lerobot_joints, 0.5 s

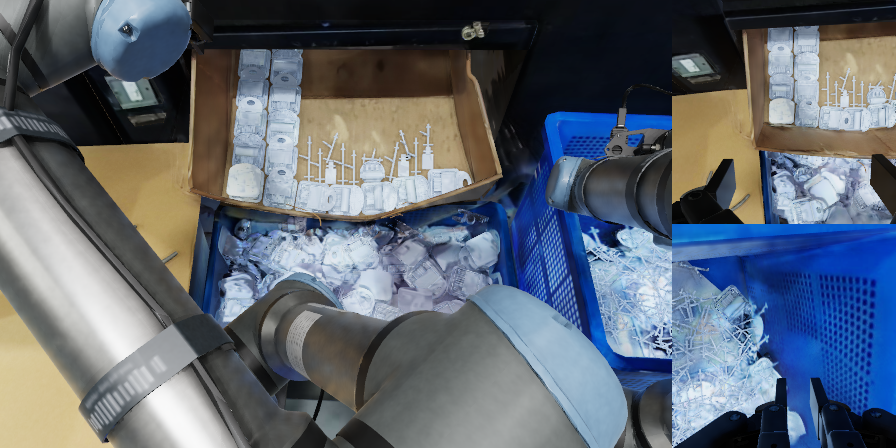R joints -105 -93 -136 -10 88 -98, 445 -490 161, 48 -17 -86, 86 -10 50, 17. L joints -44 -53 -109 -84 70 40, 374 281 485, 52 3 -86, 1 -100 -3, 88. Camera -146 22 856, 55 5 -83, 5 -100 -3
{"right_j1.pos": -105.3, "right_j2.pos": -93.4, "right_j3.pos": -136.4, "right_j4.pos": -9.7, "right_j5.pos": 87.7, "right_j6.pos": -97.7, "right_grip.pos": 20, "left_j1.pos": -44.3, "left_j2.pos": -52.5, "left_j3.pos": -109.5, "left_j4.pos": -83.9, "left_j5.pos": 69.7, "left_j6.pos": 40.5, "left_grip.pos": 100}

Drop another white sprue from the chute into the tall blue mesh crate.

{"right_j1.pos": -100.2, "right_j2.pos": -87.0, "right_j3.pos": -135.8, "right_j4.pos": -17.0, "right_j5.pos": 85.2, "right_j6.pos": -93.3, "right_grip.pos": 19, "left_j1.pos": -44.3, "left_j2.pos": -52.5, "left_j3.pos": -109.5, "left_j4.pos": -83.9, "left_j5.pos": 69.7, "left_j6.pos": 40.5, "left_grip.pos": 100}
